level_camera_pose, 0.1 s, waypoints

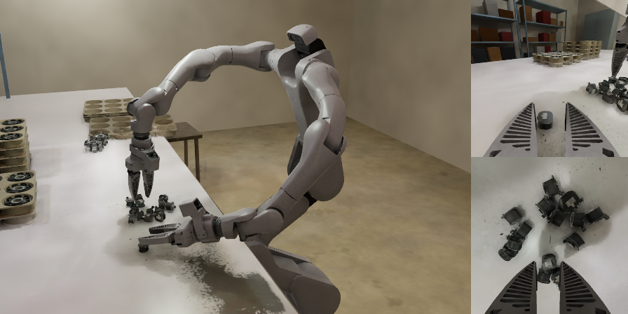R -347 771 1707, -10 99 13, -77 1 -63, 44. L -270 770 1400, -91 29 31, 32 1 95, 57. Base. Camera 820, 0 34 94, 100 0 0
R413693677490599513423501437044 L433693600409529531532501595057 B500500500

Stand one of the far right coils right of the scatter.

R413698678488598514423500437044 L435687607413537532543526587046
